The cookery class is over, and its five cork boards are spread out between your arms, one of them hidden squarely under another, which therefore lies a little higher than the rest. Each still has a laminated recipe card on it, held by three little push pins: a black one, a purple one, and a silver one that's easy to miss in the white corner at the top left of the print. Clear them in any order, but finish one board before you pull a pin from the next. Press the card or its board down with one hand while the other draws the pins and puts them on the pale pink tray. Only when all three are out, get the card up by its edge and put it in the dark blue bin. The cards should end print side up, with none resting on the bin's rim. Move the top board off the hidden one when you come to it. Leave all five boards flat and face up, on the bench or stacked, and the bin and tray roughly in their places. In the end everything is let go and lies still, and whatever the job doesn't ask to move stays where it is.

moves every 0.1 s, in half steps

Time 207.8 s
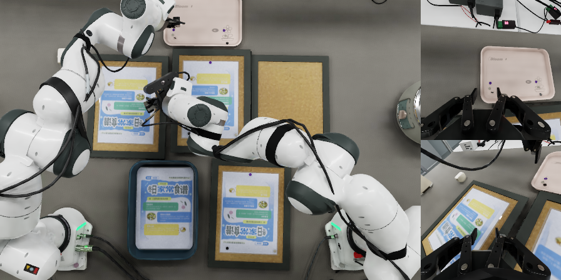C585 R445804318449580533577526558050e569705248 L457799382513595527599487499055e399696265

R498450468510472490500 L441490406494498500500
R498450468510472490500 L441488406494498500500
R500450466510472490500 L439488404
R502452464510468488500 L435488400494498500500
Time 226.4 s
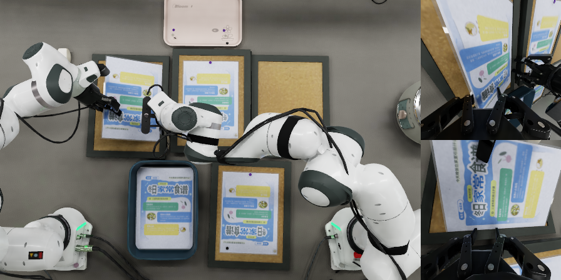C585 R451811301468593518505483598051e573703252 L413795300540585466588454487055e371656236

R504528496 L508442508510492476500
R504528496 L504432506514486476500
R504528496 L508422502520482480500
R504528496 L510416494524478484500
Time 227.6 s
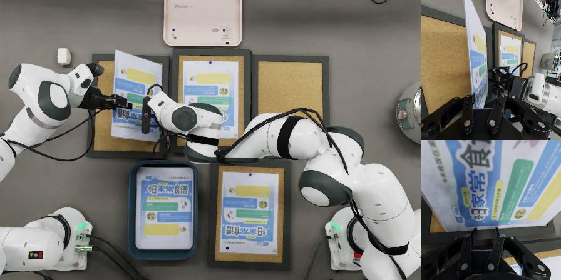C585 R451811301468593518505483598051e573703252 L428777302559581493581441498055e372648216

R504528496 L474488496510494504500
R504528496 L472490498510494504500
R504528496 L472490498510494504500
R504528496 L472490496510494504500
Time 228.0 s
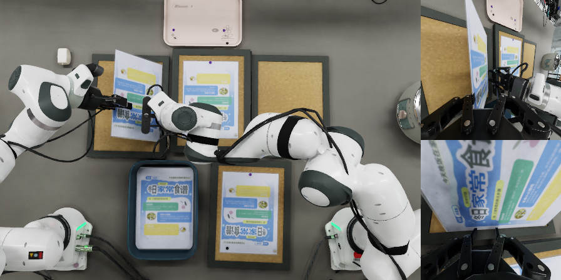C585 R451811301468593518505483598051e573703252 L427778302558581495581442499055e372648215

R504528496 L476488494508496502500
R504528496 L482488494506498502500
R504528496 L488490498
R504528496 L494494500
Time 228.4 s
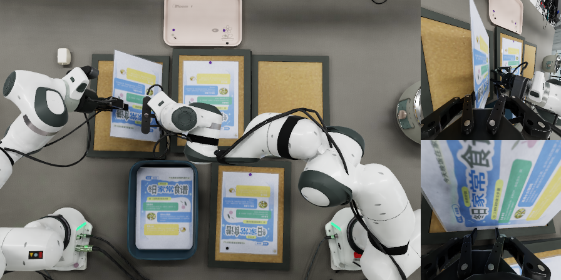C585 R451811301468593518505483598051e573703252 L424776301557582498582443499055e372647211

R504528496
R504528496 L502504504
R504528496 L504504504
R504528496 L504504504
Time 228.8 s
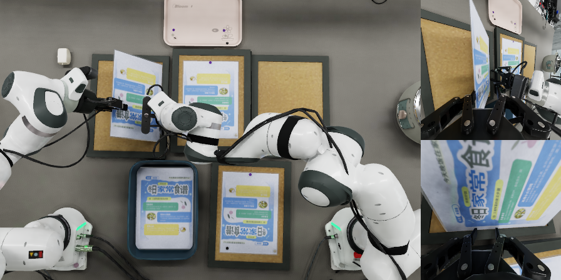C585 R451811301468593518505483598051e573703252 L424775301557582499582443498055e372647210

R504528496 L504504504
R504528496 L504504504
R504528496 L502504504
R504528496 L502504504
R504528496 L502504504
R504528496 L502504504500500498460
R504528496 L502502506500500498460
R504528496 L502502506500500498460
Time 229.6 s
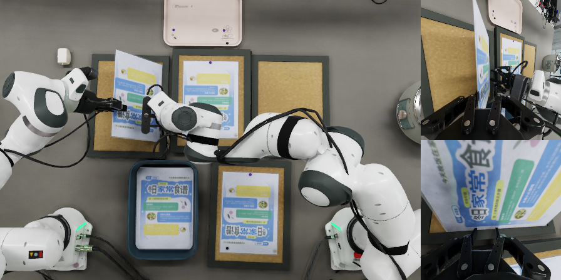C585 R451811301468593518505483598051e573703252 L424776300557582498582443498039e372647210

R504528496 L502500506500500500461
R504528496 L502498506500500500476
R504528496 L502498504500500500486
R504528496
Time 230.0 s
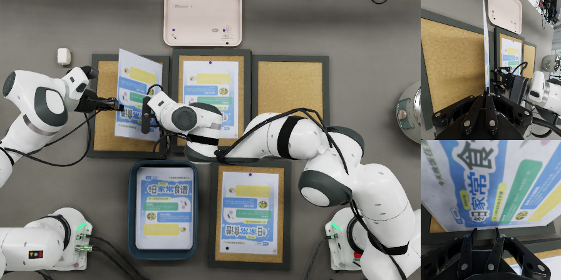C585 R451811301468593518505483598051e573703252 L425776301557582498582443498002e372647211

R504528496
R504528496
R504528496
R504528496
R504528496
R504528496
R504528496
R504516496 L490492500
R504502496 L482486500
R512480492 L482472498
R522458486 L484462496
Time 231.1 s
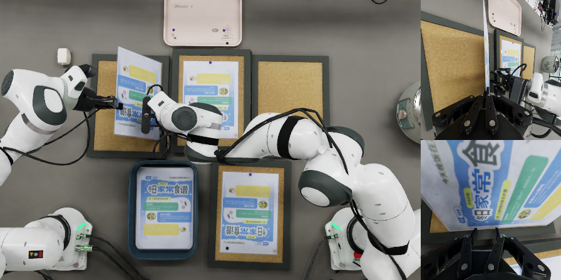C585 R451811301468593518505483598051e574702252 L424775303558582499582442498002e372647211

R538434482498504500500 L488430490
R552412478496508500500 L490400486498504502498
R578410476492518498476 L494390476498514502498
R600416475488528498476 L496394468500524502498
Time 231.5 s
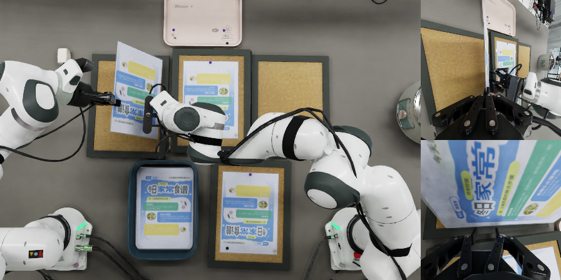C585 R455805301469593519509483598041e576696252 L425764303559581496581441495002e371646206

R608432473486530496477 L494416464500526504498
R616448469486534496494 L494440464498528504498
R620458469486536496500 L494458464498532504498
R620462469486538496500 L494468466498534504498
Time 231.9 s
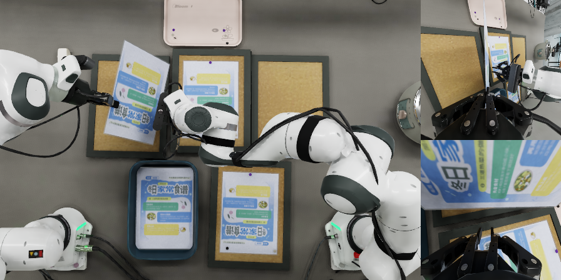C585 R469802299475595518524489596027e583685250 L426755300557581488579441483002e371646202

R622464473488538498500 L496474468500536504498
R624462475488540498500 L496478468500538504498
R622462475490540500500 L498480470498538504498
R622462475490540500500 L500484472498540502498
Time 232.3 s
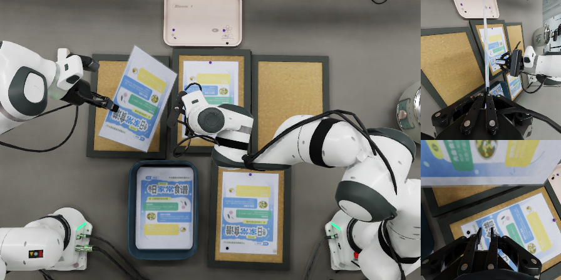C585 R483802297481597516541493591027e588677247 L427751296554581479576442470002e371646202

R622464475490540500500 L504490474498540502499
R620464475490540500500 L506494476498540502498
R620464477490540500500 L508496474498542504498
R618466477490540500500 L508496474498542504498
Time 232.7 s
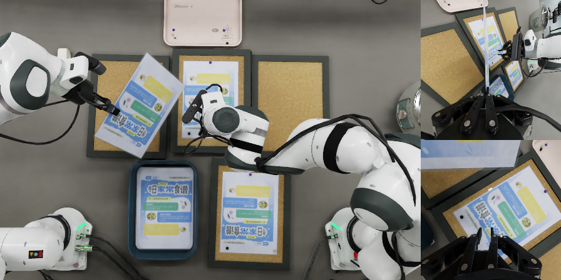C585 R498801295487598514556496583027e594670244 L428750292550581470568442456002e371646205

R618466477492540500500 L506496476498542504498
R618466477492540500500 L506496476498542504498
R618466477492540500500 L506496476498542504498
R616466477492540502500 L506496474498540504498
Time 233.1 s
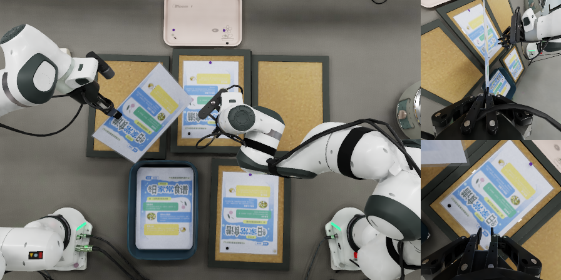C585 R513801293492599510570498572027e599664240 L430749289544581461559442444002e372647209

R618468479494542500500 L506496474498540504498
R620468479494542500500 L506496474498542504498
R618468477494542500500 L504496476500542504498
R618468477494542500500 L504494476500542504498
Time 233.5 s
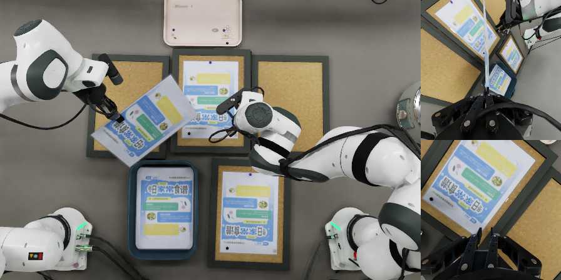C585 R526801291495600507580500560027e604660236 L431748287537581455549442435002e373647212

R618468477494542500500 L504494476500542504498
R616470479494540498500 L504494476498540504498
R588470480498530500500 L500496482498530506498
R580470482498528498500 L498496484498528506498
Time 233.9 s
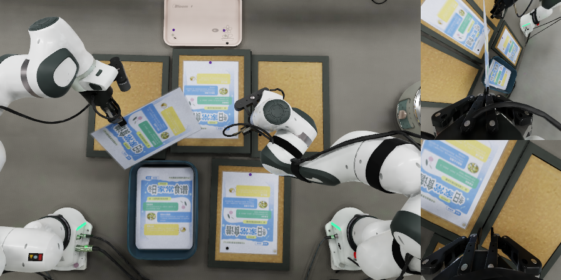C585 R541800290498600503589500545027e609656231 L433747284528581449537442427002e374648214

R572472480498528500500 L496496486498528506498
R570472482498526500500 L496496484500530504498
R566472484498524500500 L498496486500528504498
R560472486500522500500 L498496486500524504499
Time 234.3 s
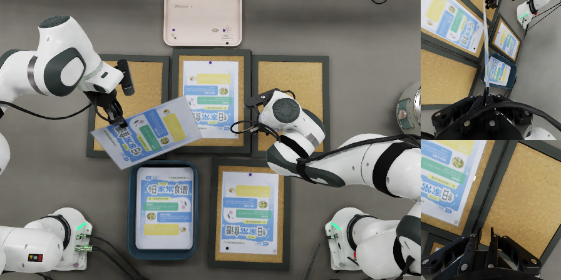C585 R548800288500600500593500536027e611654229 L434747282523582447528442424002e374648216

R550472486500518500500 L496498488498518506498
R542474486500516500500 L494496488498520506499
R540474486500516500500 L494496488498522506498
R540474488502516500500 L496496486500526506498
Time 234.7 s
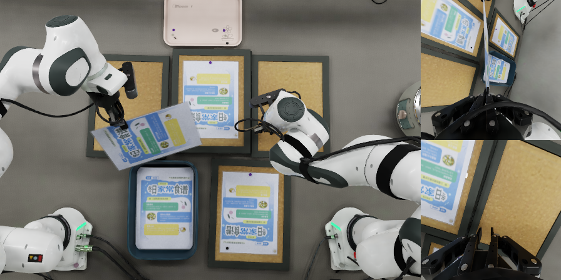C585 R551800288501600499595500532027e612653228 L434747281519581445523442422002e375649217

R540474488502516500500 L498496486500528504498
R536474488502512502500 L496496488500522504498
R530474488502510502500 L496496488500520506499
R526474490502508502500 L492496490500518506499
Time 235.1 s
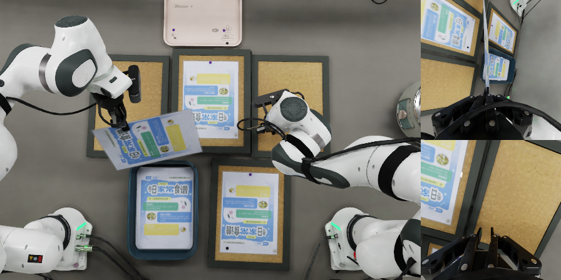C585 R553800287501600499596499529027e612653227 L435746279515582444517442420002e376649218

R522474490502508502500 L492496492500516506498
R520474490502508502500 L492498494498512506499
R520474492502508502500 L490498494498510506498
R520474494504506502500 L490500496498508506498
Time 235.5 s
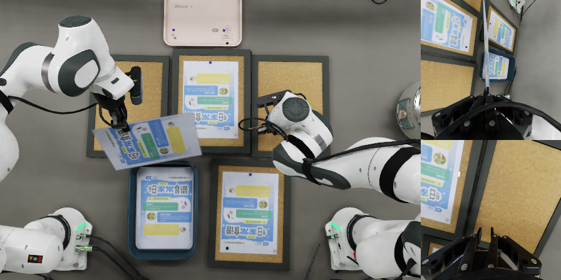C585 R555800286501600498596500527027e613652226 L435746279512582443514442420002e376649218

R514476498 L490500496500508506499
R508480502 L494498496500506504499
R500488502 L496498498
R496496504
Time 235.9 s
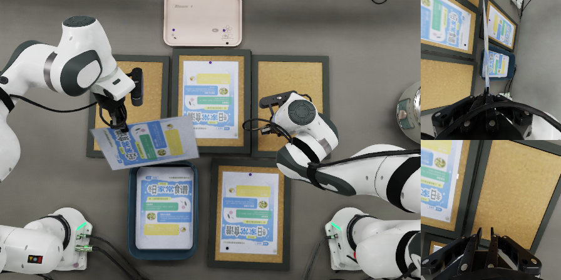C585 R557796286501600500597499525027e614650221 L435746278509582443513442419002e376649219

R492504502
R492508502
R492508502
R492508502
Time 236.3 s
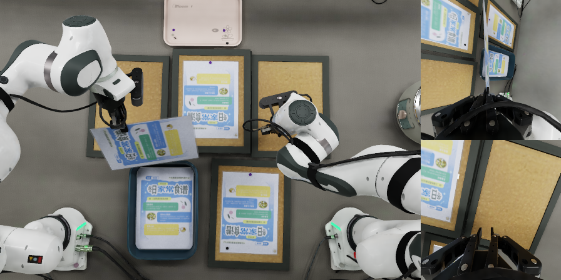C585 R557796286501600500597499526027e615650221 L434746278508582443512442419002e376649219

R492508502
R492508502
R492508502
R492506504
R492504504
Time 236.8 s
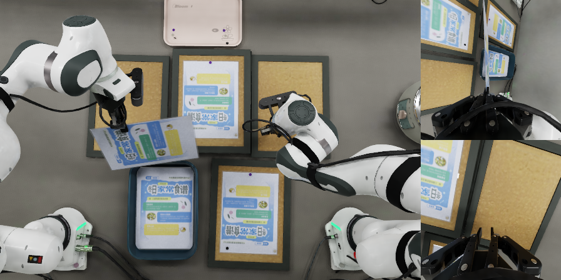C585 R557797286500600500597500526027e614650221 L434746278508582443512442419002e376649219

R494502506
R496500506
R498498504
hold
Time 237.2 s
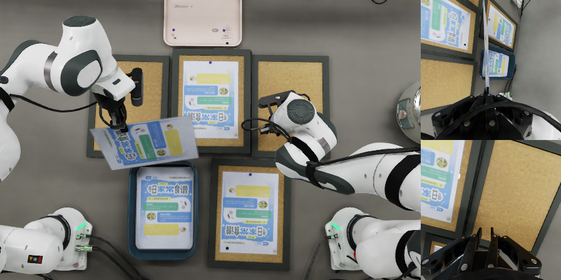C585 R556797286500600500597500526027e614651222 L434746278508582443512442419002e376649219

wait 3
L502500496500502500498e500500498
L510502486502512500499e504500498
L520506472502526498499e510500496
L534510454504542500499e518502494
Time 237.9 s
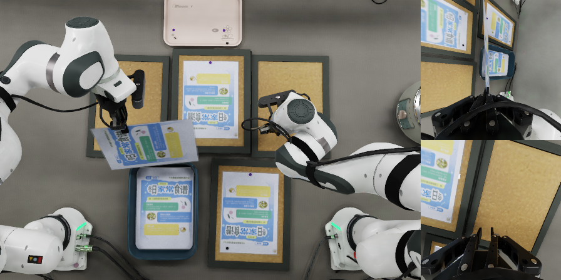C585 R556797287500600500597500526027e614651222 L435746277506582443506443418002e377649219

L548516436504558500499e526502492
L558518422506570500499e534502490
L562520412506582500498e538504488
L563518406504590500498e542504484
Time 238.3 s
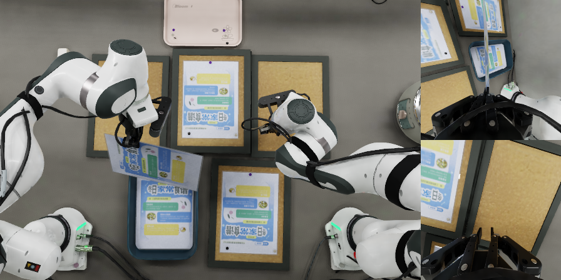C585 R556797287500600500597500526027e614651222 L444749265486584447476445420002e381650217

L561518404504596500498e544504480
L557516404502600500498e546506476
L555514404502600502499e544506472
L553510406500600502499e544506470
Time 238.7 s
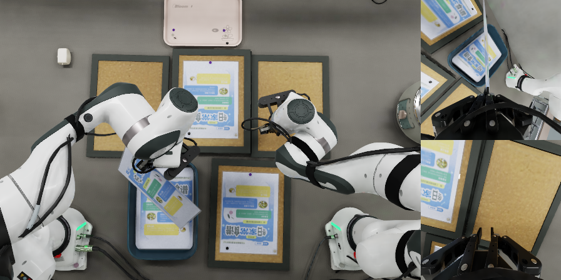C585 R556797287500600500597500526027e614651222 L452752250462584462439446442002e388650213

L548506410500598504499e540506466
L544504416498592506498e538506466
L540502424498586506499e534506466
L534500434498576506499e528506468
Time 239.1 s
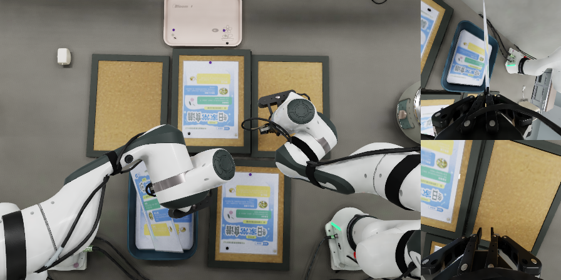C585 R556797287500600500597500526027e614651222 L459753236447583485420445477002e393651207

L528500446498564506498e522504470
L522498460500550506498e516504476
L514498476500534504499e512502484
L508496490500518502499e506502492
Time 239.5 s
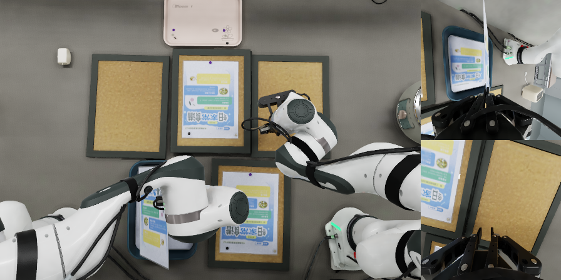C585 R556797287500600500597500526027e614651222 L463753228443582499418443498002e395651204

L504496500498508502499
L500496504
L500498504
hold
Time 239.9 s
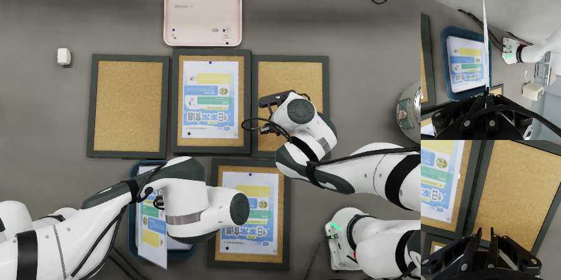C585 R556797286500600500597500526027e614651222 L462753229443582499418443500002e395651204

hold
hold
hold
hold
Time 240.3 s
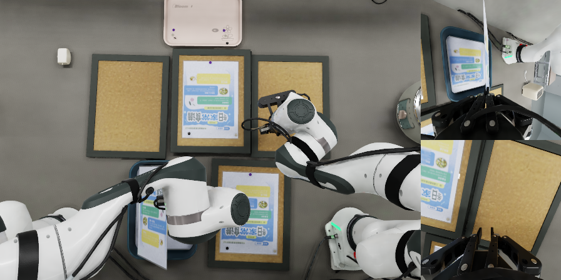C585 R556797286500600500597500526027e614651222 L463753229442582499418442500002e396651204

hold
hold
hold
hold
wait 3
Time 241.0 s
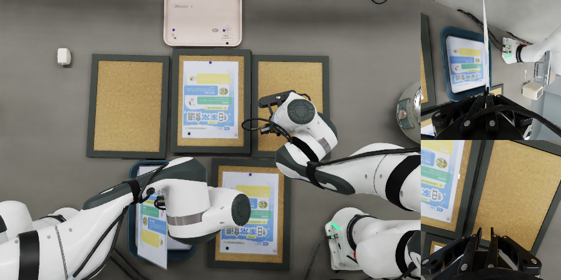C585 R556797286500600500597500526027e614651222 L463753229442582500418442500002e396651204

hold
L500512500
L498524500
L496546500
L494566500
L492582500
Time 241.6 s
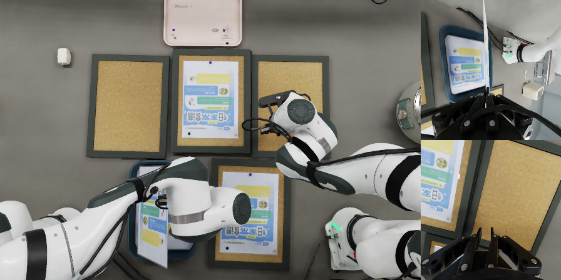C585 R556797286500600500597500526027e614651222 L463757229441581499419441501002e398652204

L488588500
L486582500
L484574500
L482556498502498494499
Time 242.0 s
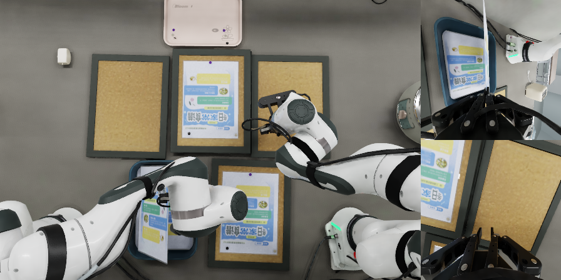C585 R556797286500600500597500526027e614651222 L462768229440580499420440502002e401654205

L482544498504498494498
L480532498504498494499
L478528498504498494498
L480524498504496494499
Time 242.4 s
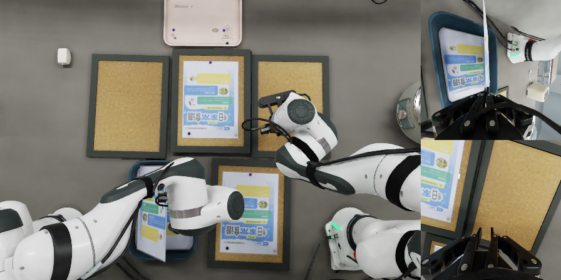C585 R556797286500600500597500526027e614651222 L460772229440580500420440502002e402654205

L480522498504496494499
L484516498504496494499
L488512498504496494499
L490508498504496494539
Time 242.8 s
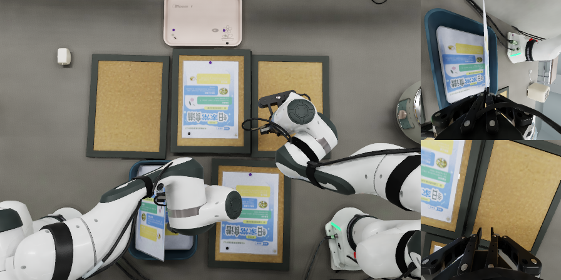C585 R556797286500600500597500526027e614651222 L459774229440580500420440502002e402654205

L492508498504496494538
L492508498504496494539
L492508496502496494526
L490506496502496494514
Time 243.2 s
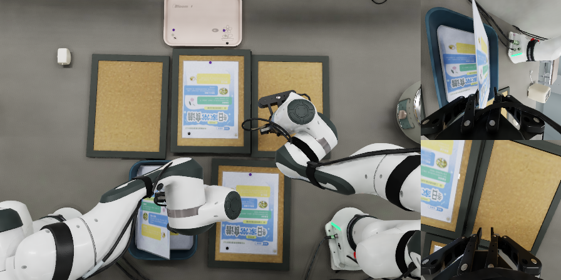C585 R556797286500600500597500526027e614651222 L459775229441581500419441501039e402654205

L490500496
L492494498
L494492498
L498494500
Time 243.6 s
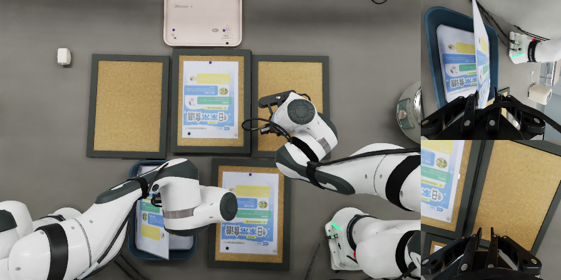C585 R556797286500600500597500526027e614651222 L457774229442582500418442500040e400653205

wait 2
L502504498
L504504498
L508512498
L514520498
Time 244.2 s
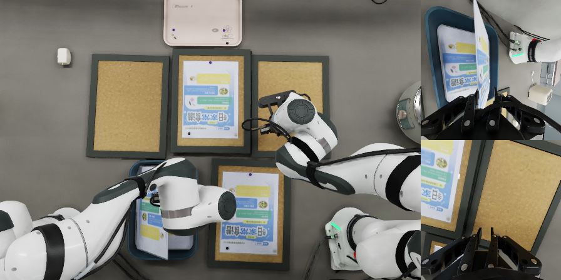C585 R556797286500600500597500526027e614651222 L457774229443582500418443500040e399653205

L526534498
L538544496
L548556496
L558562496
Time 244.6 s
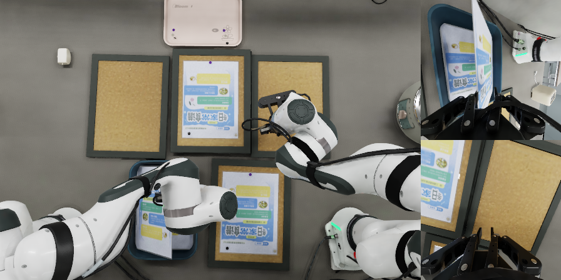C585 R556797286500600500597500526027e614651222 L460779229444583500417444500040e402654205

L562568496
L564570496
L560570496
L556570496
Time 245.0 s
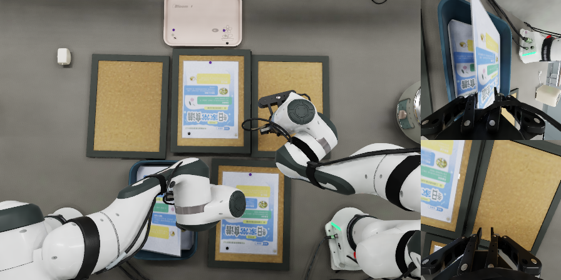C585 R556797286500600500597500526027e614651222 L465787229444583501417444500040e410659207

L550564496
L544560496
L540548494
L538538494
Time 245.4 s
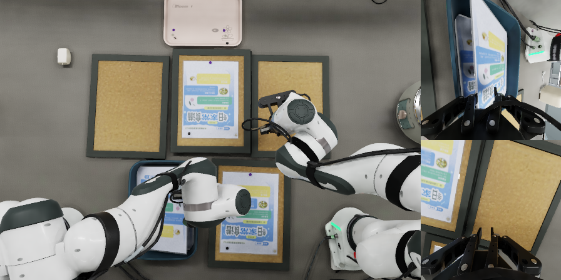C585 R556797286500600500597500526027e614651222 L470796230444583500417444500040e417664209

L536522494
L536512494
L536502492
L534494492
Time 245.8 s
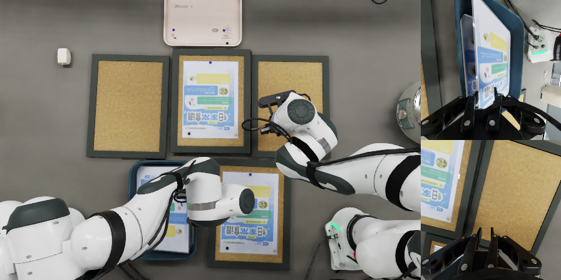C585 R556797286500600500597500526027e614651222 L473797230444583501417444500040e419666209

L534486490
L532480490500498506500
L530478490498498508500
L528480488498498508500
